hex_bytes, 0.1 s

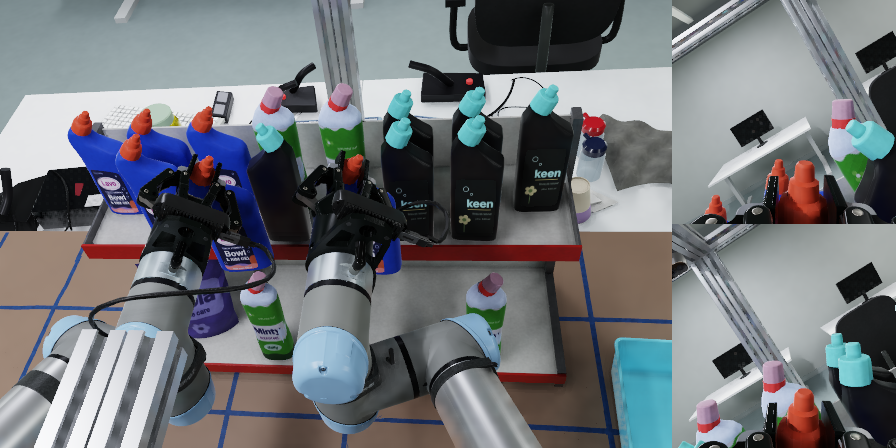R -56 598 631, 11 0 99, 85 52 -9, 32. L -258 596 651, 11 0 99, 85 52 -9, 31. Camera 1196, -10 74 66, 99 13 0

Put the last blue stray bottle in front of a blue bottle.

73F6C17FB800800800FF07416C47FD800800800FF3
